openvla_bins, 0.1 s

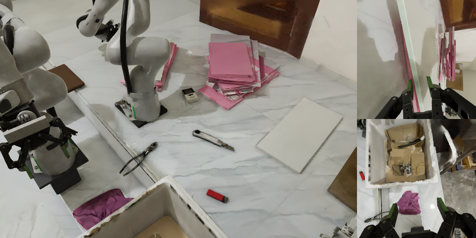R -313 118 715, 31 87 37, -76 46 -45, 88. L -261 -418 1736, 87 42 26, 48 -59 -65, 36. Camera 970, 0 -71 -70

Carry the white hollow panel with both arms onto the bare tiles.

128 128 128 128 128 128 255 130 129 129 128 128 128 107
